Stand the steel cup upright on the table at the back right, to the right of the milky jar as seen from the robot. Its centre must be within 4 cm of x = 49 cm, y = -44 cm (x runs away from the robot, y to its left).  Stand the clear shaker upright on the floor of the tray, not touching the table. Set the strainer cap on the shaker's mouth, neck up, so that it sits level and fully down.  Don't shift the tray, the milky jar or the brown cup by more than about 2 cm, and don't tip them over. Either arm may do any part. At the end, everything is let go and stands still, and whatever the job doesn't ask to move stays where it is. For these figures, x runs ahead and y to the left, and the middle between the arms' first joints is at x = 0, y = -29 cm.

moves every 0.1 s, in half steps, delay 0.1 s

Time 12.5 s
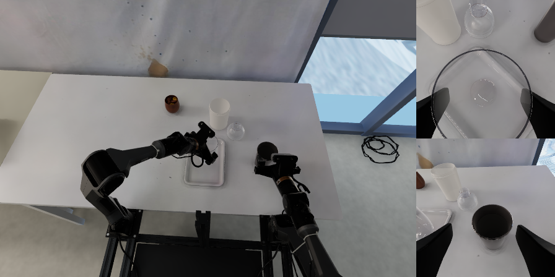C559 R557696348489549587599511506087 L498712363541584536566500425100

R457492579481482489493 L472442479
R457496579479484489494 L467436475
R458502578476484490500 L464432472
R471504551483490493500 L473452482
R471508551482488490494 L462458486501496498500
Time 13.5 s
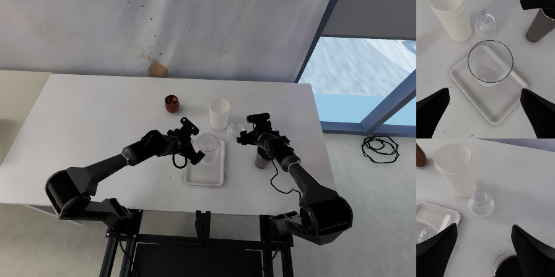C559 R542698375482574565598504522074 L484693355542582539568500427100

R466522564481490489500 L416476497507482494500
R470522555482490490495 L415476496508480492500
R476522544486492492500 L411480494509478493500
R480522537488494493500 L412484492509476493500
R488514523492494494500 L412486492509474493500
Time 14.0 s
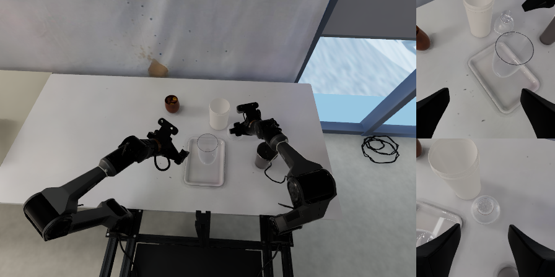C559 R536703386483582555596503526066 L467689354539578548578500437100

R494506513495496496500 L411488494509472493500
R500500504 L415490496509472495500
R500498504 L413492495509470495500
R500498504 L415492494509470495500
R500496504 L427494492509472495500
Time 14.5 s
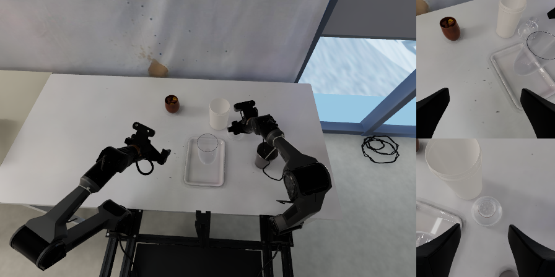C559 R535705388483584552596502527066 L449687353531574560589500454100

L438494493508476497500
L448496495506478496500
L454496495505482498500
L462496497505484498500
L473496497503488497500
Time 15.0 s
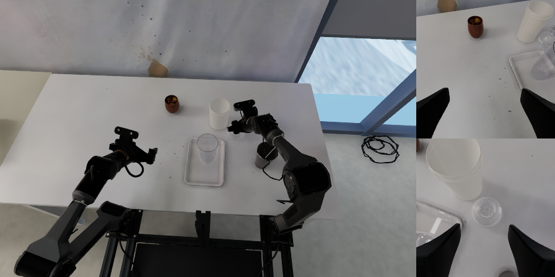C559 R534704388483584552596502528066 L437687352521571568595500470100

L477496497503490497500
L480496496503492499500
L482496497504492500500
L482496497504492500500
L479498498504490500500
